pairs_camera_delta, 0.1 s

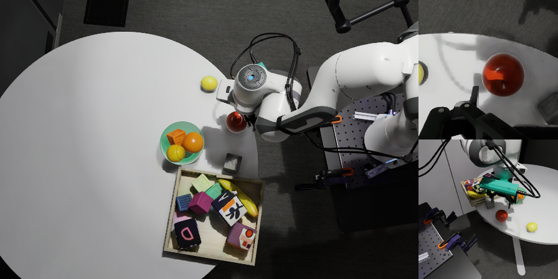R 112 -83 1403, 1 22 98, 50 85 -19, 89. Camera 1488, 0 -22 -97

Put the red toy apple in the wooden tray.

position x=-12 y=+0 z=+10 rotation rx=-0.7 ry=-0.7 rz=-0.5
